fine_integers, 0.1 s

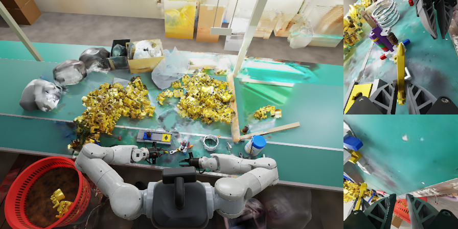R 296 -44 41, 21 81 -55, -86 -11 -50, 18. L 376 64 70, 25 -76 -61, -89 7 -45, 8. Camera -119 31 1310, 54 -2 -84, -5 -100 -1
29598,-4379,4129,-18044,12212,3888,1768,37649,6433,6991,15562,-20644,12112,764

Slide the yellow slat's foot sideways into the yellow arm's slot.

29597,-4374,4134,-18053,12200,3891,1743,37238,1678,6965,17256,-17097,11383,0
